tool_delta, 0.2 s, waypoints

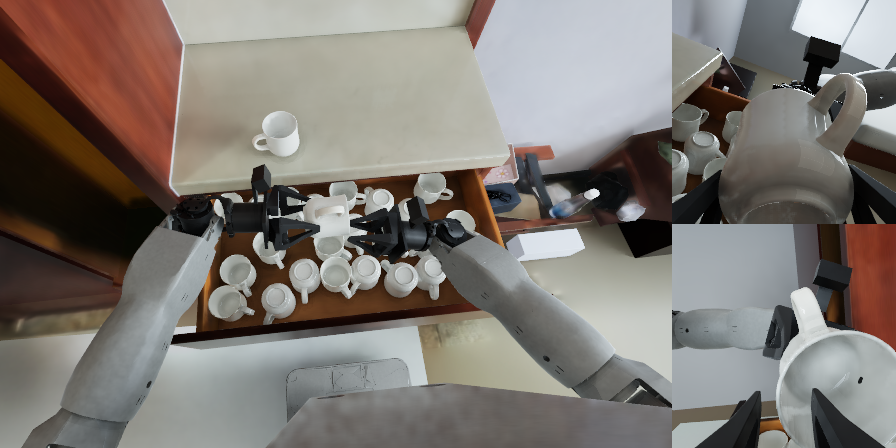R 36 581 241, -94 -33 -6, -10 10 99, 30. L -42 573 269, 99 10 8, 11 -38 -92, 72. Base. Head -6 66. Camera 897, 0 92 40, 100 0 0

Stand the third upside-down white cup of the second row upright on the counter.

R502500515500501500502 L500500500500500500460 B500500500 E500501
